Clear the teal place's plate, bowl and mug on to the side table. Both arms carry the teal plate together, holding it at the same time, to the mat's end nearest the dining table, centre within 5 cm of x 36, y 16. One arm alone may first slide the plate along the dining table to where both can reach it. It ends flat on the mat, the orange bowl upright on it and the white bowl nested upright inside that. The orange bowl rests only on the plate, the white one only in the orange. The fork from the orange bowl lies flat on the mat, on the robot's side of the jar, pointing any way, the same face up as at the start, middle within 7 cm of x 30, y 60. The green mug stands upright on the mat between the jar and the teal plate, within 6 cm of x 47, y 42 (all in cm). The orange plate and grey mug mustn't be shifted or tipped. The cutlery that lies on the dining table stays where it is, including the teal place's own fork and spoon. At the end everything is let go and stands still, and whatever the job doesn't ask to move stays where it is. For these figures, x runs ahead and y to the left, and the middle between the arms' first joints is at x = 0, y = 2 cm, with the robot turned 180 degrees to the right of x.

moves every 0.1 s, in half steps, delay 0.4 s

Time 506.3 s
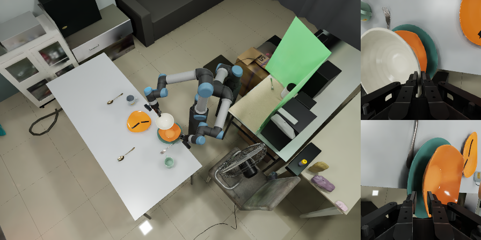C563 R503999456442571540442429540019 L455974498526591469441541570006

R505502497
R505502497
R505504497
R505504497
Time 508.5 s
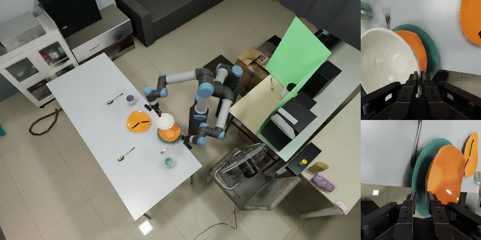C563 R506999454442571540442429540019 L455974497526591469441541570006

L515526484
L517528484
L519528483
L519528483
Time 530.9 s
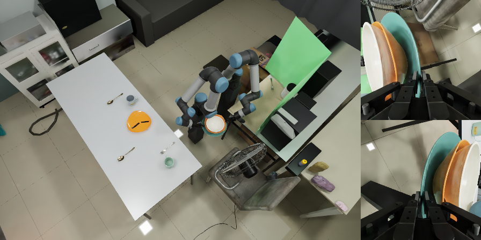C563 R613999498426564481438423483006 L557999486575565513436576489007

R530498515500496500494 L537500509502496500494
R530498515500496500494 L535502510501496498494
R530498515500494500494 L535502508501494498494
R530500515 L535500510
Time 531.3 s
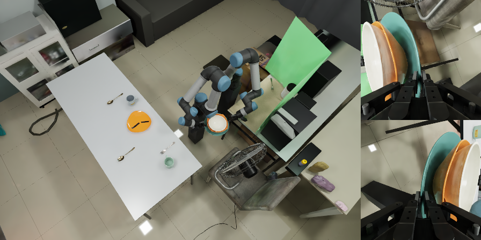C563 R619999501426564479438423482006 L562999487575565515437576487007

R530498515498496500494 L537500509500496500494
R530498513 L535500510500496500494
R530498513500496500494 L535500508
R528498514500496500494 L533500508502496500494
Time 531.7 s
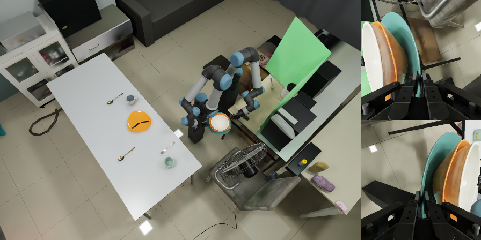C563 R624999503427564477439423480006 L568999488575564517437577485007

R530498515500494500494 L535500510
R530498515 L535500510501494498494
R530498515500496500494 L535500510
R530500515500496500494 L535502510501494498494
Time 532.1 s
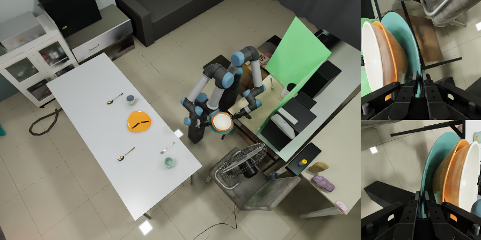C563 R629999506427564475439423479006 L574999489574565518437576484007

R531500517 L535502510
R529500516500496500494 L533500510500496500494
R529498516500496500494 L533500510
R529498516500494500494 L533500510500496500494
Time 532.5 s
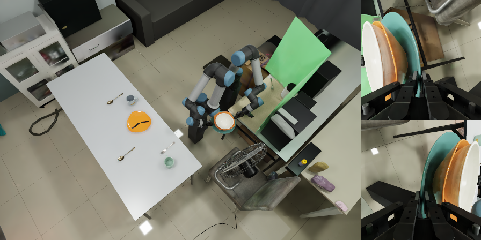C563 R635999508428564473440423478006 L580999490574564521438577482007

R531498517 L535502510
R529500518500496500494 L535502510502494500494
R529500516500496500494 L535502510
R529500516 L535500510502494500494
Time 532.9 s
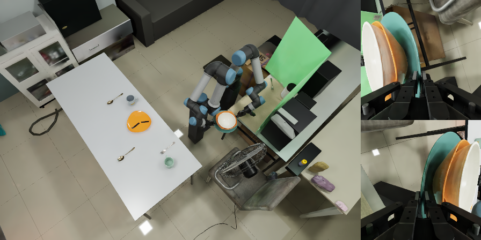C563 R640999511429564471440423476006 L585999492573565522438576481007

R529498516500496500494 L536500512
R527500516 L532500513
R527498516500494500494 L532502513500496498494
R527500516 L532502513
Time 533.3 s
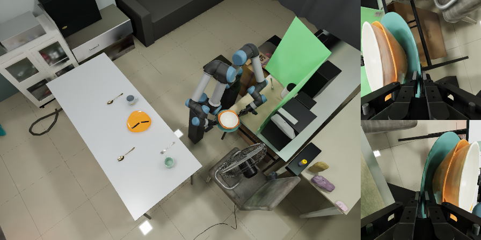C563 R645999514430564470441423475006 L591999493572565524439576479007

R529498518500494500494 L536502512500494500494
R529500518 L534500512
R529500518500496500494 L536500512502496500494
R529500518500496500494 L534502512
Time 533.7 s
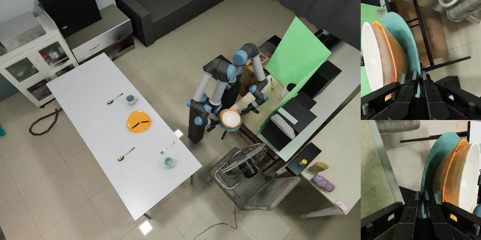C563 R650999517430564468441423473006 L596999495572565526439576478007

R529498518 L534502512501496498494
R525498517500496502494 L530502513
R525500517500496502494 L532500513502496500494
R525500519500494500494 L532502513502496500494
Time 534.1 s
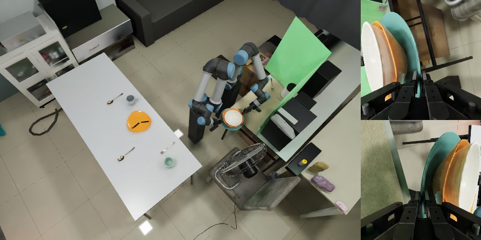C563 R655999520431564466442423472006 L602999496571565527440576476007

R528500520 L534502514
R528500520500496500494 L532502515502496500494
R527500518 L534500514500496500494
R527500518500496502494 L534500512500494500494
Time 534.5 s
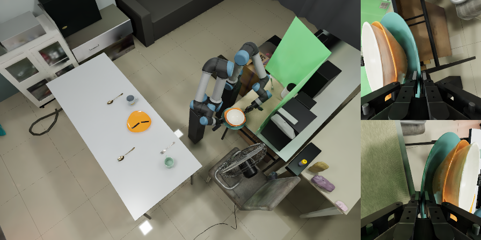C563 R660999523432564464443423471006 L608999498571565529440576475007

R527500518500496500494 L534502512
R523500517 L530502513
R523500517500496500494 L530502513502496500494
R523500519 L530500515
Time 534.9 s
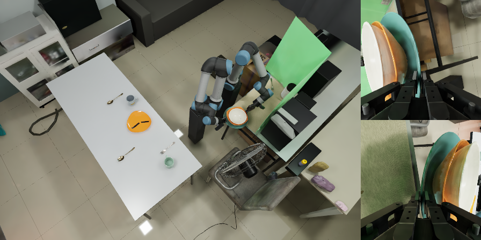C563 R665999526433564463443423469006 L613999500569565531441576473007

R526500521500494502494 L533502517
R526500521 L533502517501498498494
R526500521 L532502515501496498494
R526500521500496500494 L532502515
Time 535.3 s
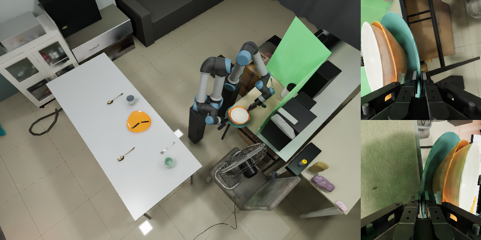C563 R670999529434564461444424468006 L619999502569565532441576472007

R526500521 L532500515502496500494
R523500517 L530500513
R523500519500498502494 L530500513502496500494
R523502519500496502494 L530502515
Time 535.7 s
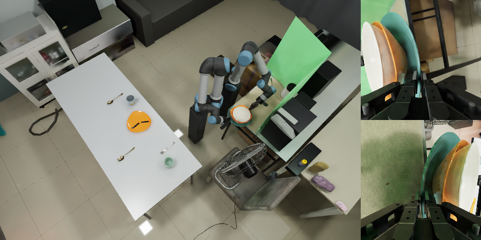C563 R675999532435564460445423467006 L624999504568565534443576471007

R524502521 L533502517500496500494
R524502521500496502494 L532502515
R524502521 L532502515500496500494
R524502521500496502494 L533500517502496500494
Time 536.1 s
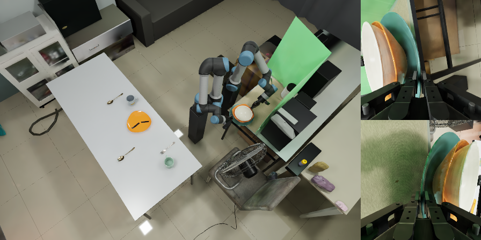C563 R680999536436564458446423466006 L630999507567564536443576470007

R524502521502496501494 L531500517
R521502520 L528500514501496498494
R521500520500496502494 L528502514
R522502522 L530502515501496498494
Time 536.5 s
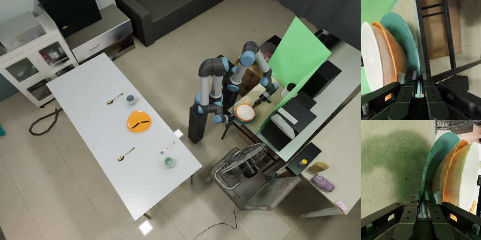C563 R684999539437564457446424465006 L635999509566565537443576468007

R524502523500496502494 L533502517500496500494
R524502521500496502494 L531500517
R524500521 L530500515500496500494
R524502521500496502494 L530500515
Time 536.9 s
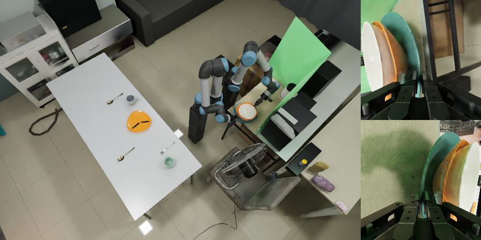C563 R688999542438565456447424463006 L640999511566564539445576467007

R524502521 L533502517502496500494
R521502520500496502494 L530502515
R519502520 L528500514502496500494
R517502519499496502494 L524500513
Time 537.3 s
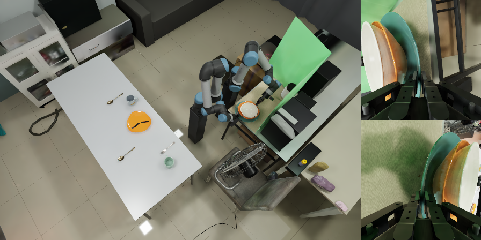C563 R693999546439565454448424462006 L645999514565565540445576466007

R514502517 L521500511500496498494
R513500513 L521500509
R513500511500498502494 L519500510
R511502512 L518500508502498500494
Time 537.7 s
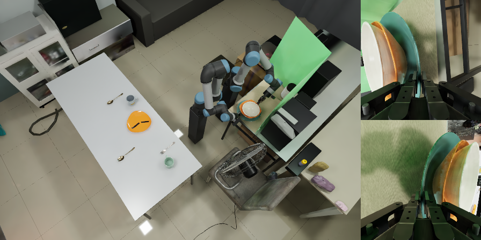C563 R697999550440565453449424461006 L650999516564565541446576465007

R509502512 L516500508
R509502510500498502494 L514500507
R506500509 L514500507
R506500509 L512500505500498500494
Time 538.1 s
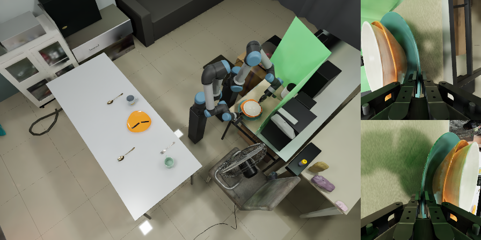C563 R700999552440564452449424460006 L653999518564565542446576464007

R506500509 L512500505
R504502507 L511498503
R503502505500498502494 L509500504
R503502505 L509500504
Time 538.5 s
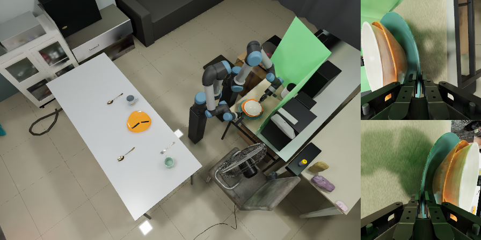C563 R702999554441565452450424460006 L655999519563564543446576464007

R503500505 L509500504
R503500505 L509500502500498498494
R501500506 L507498502
R501502506 L507500502
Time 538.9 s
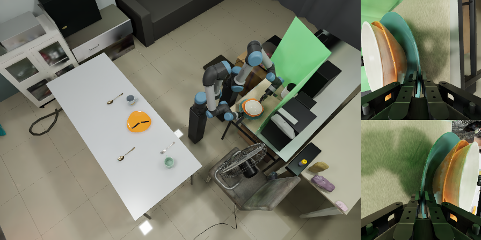C563 R703999555441565451450424459006 L657999520563565543446576464007

R501502506 L507500502
R503502505500498500494 L509500502
R503500505 L509498502
R503500505 L509498502
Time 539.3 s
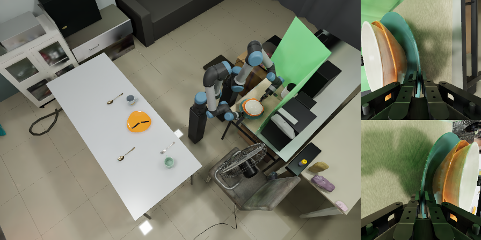C563 R704999555441565451450424459006 L657999521563565543447576463007

R501500504 L507498502500498500494
R501500506 L509500502
R503500503 L507500502
L507500502
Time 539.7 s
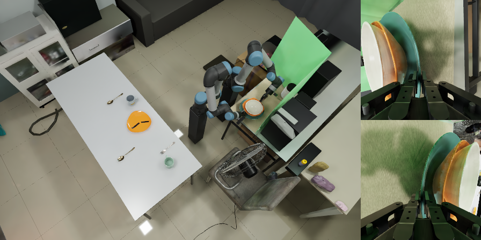C563 R705999556442565451450424459006 L658999521563565543447576463007

L504498501
hold
hold
hold
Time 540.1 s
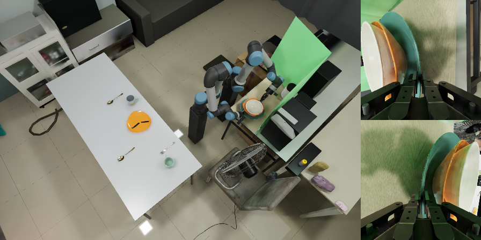C563 R705999557442565451450424459006 L659999522562565544447576463007

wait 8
R496512501 L502510500
R496524501 L502522500
R496532501 L502530500
R496532501 L502530501
R497522503 L500522502
R497516503 L500514502
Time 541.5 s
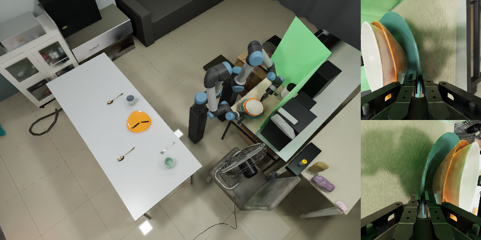C563 R705999557442565451450424459006 L659999522562565544447576463007

R496512501 L500510502
R496512501 L502510500
R496510501 L500510500
R496506501500500502514 L500504500502500500514
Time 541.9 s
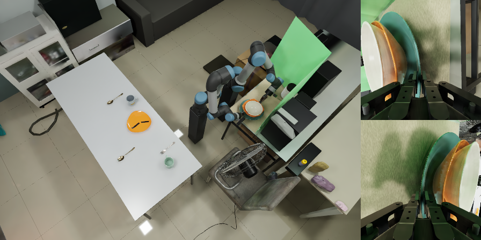C563 R705999557442565451450424459006 L659999522562565544447576463007

R496504501500500502513 L500502500502500500513
R496502501500498502513 L502500500500500500513
L502502500
hold
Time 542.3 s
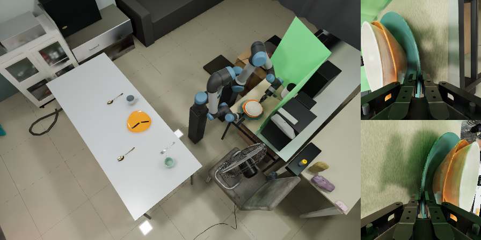C563 R705999557442565451450424459006 L659999522562565544447576463007

hold
hold
hold
hold
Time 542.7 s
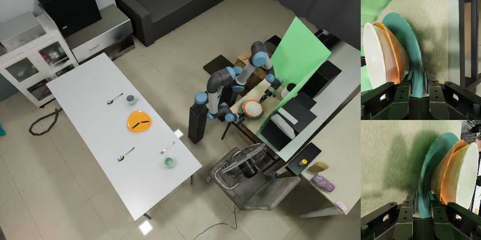C563 R705999557442565451451424458019 L660999522562565544447576463020

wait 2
R508492506 L492492494
R513484513 L485484489
R520478516 L480476484
R515482513 L485482489
R517482512 L485482489
R520480514 L483482488
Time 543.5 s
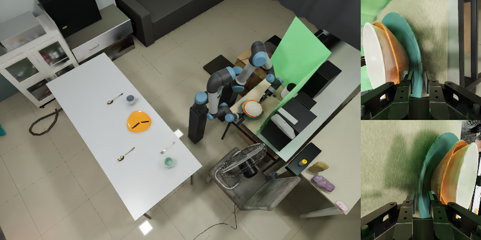C563 R705999557442564450451423458019 L659999521562565544447576463020

R524474515 L480476484
R519480512 L485482487
R512488505 L494490491
R506496501 L499496494
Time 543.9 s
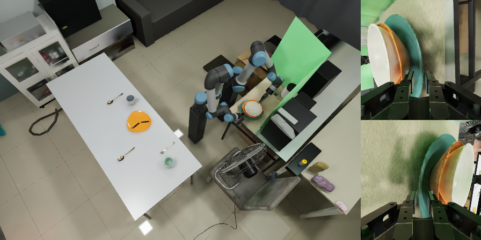C563 R708999560441564450452423458019 L656999519562565544447576463020

R504496499 L501498496
R504496501 L499498496
R504496501
hold
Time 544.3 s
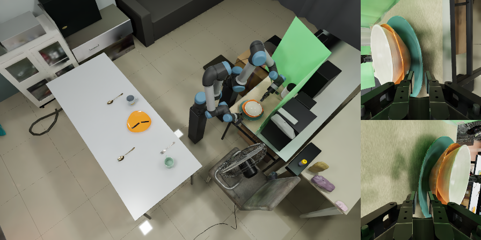C563 R710999561441564450452423458019 L654999518562565544447576463020

hold
hold
hold
R502496508499496502500
R504482532498486511500
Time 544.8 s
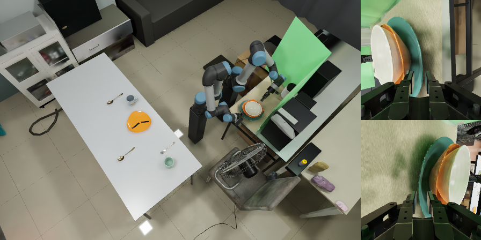C563 R710999562442564450451424458019 L654999518562565544447576463020

R505464565497470521500
R503448590495456532500
R500436601492444537500
R495426600489440538500
R492422593486440536500
R490428577483448533500
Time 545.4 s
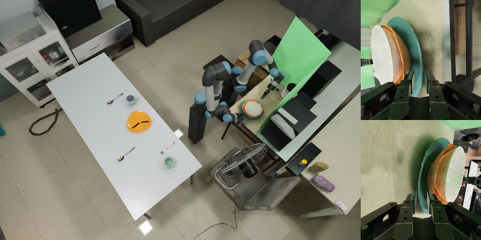C563 R711999569443559443463419454019 L654999517562565544447576463020

R489440556484458527500
R492462533489472515500
R495482514496486507500
R497498503
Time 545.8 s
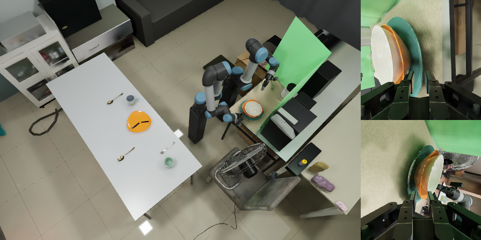C563 R711991586456542421500412453019 L654999517562565544447576463020

R498502499
hold
hold
hold
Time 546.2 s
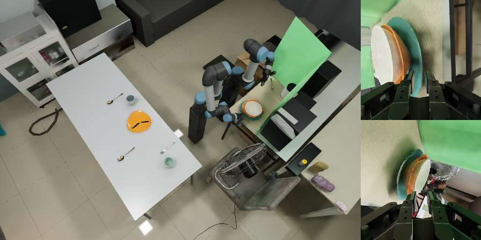C563 R710984593467534412515410459019 L654999517562565544447576463020

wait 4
L500500482
L491504428493506506500
L474508352486514512500
L441510275478522522500
L398508216476528528500
L419504303484520520500
L380502286485524524500
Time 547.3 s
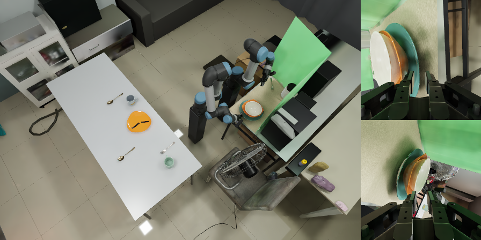C563 R710984592466534412515410460019 L653999510562567541445574462020

L319494254485528530500
L336494281486526528500
L294486297489526531500
L233476297491530537500
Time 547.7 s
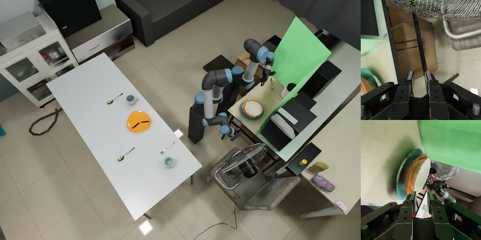C563 R710984592466534412515410460019 L638999468556579523430560462020

L259478322492528533500
L239472364496528534500
L197462388499530537500
L229464401499526531500
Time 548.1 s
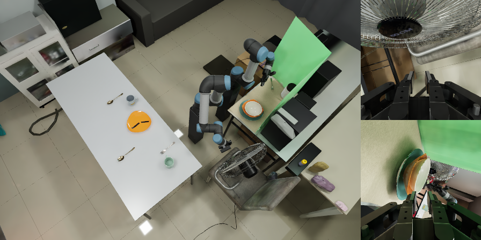C563 R710984592466534412515410460019 L605999428542590507414542471020

L244466445503524528500
L239460469505524528500
L270464476504522526500
L313470500505518519500
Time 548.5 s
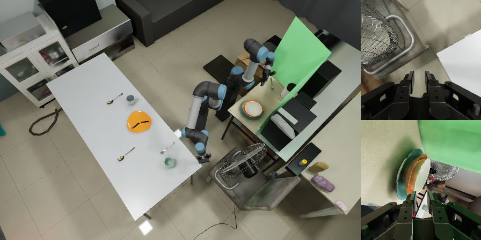C563 R710984592466534412515410460019 L551999400520598498403520487020

L346476511506514515500
L346476511506514515500
L434494508503506505500
L486504503
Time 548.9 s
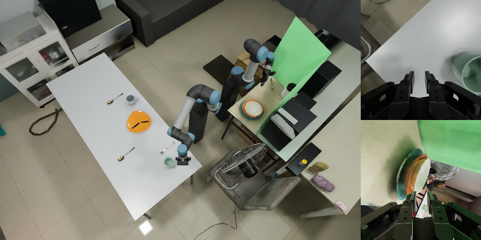C563 R710984592466534412515410460019 L509993394504600498400504501020

L500506502
L502506501
L502506501
L502506500
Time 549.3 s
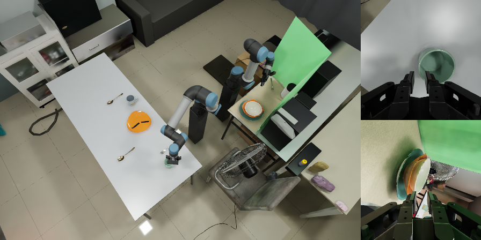C563 R710984592466534412515410460019 L489988396496600500400496508020

L502504500
L502504500
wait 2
L502514500
L500524500
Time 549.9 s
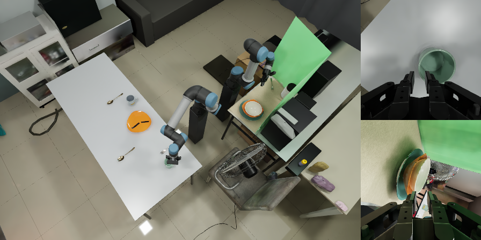C563 R710984592466534412515410460019 L489989396497600500400497508020

L500532500
L502530500
L502520500
L500518500500500500504
L500518500
L500522500
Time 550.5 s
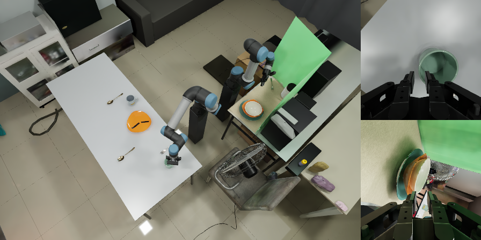C563 R710984592466534412515410460019 L489993396497600500400497508020

L500520500
L500518500
L500518502
L500516502
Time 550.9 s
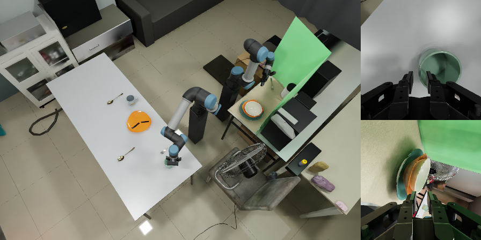C563 R710984592466534412515410460019 L489996396497600500400497508023

L500514502
L500508500
L500508500
L500510500
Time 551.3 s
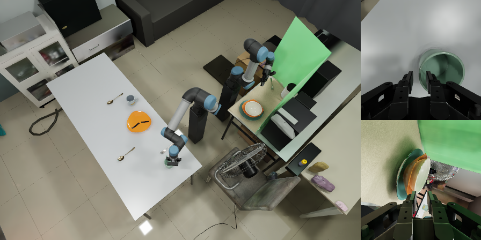C563 R710984592466534412515410460019 L489999396497600500400497508024

L500512500
L500510500
L498508500
L498508500
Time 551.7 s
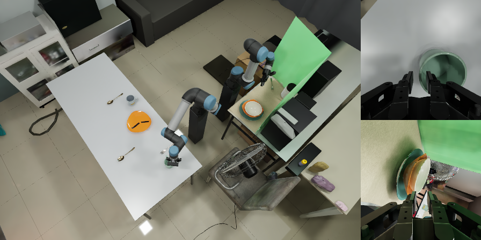C563 R710984592466534412515410460019 L489999396497600500400497508024

L500508500
L500508500
L500508502
L500508502
